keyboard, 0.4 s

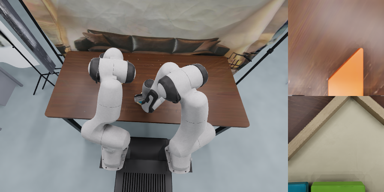R 48 1099 562, -3 100 9, 97 0 24, 48. L -262 1096 765, 0 100 0, -48 0 88, 57. Camera 1125, 2 88 48, 100 -2 0

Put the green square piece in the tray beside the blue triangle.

R> x3 L> x1
